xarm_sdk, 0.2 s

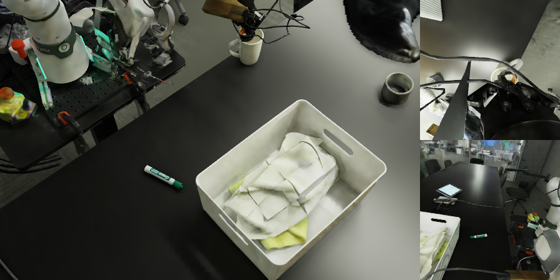R 282 500 132, 20 20 -96, -94 -25 -25, 8. Camera 1005 -240 1101, -43 34 -84, 63 78 0
arm.set_servo_cartesian([281.5, 500.1, 131.7, -165.4, 7.6, -73.2])
arm.set_gripper_position(75)

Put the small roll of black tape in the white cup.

arm.set_servo_cartesian([283.2, 512.8, 93.1, -165.1, 8.8, -72.9])
arm.set_gripper_position(3)
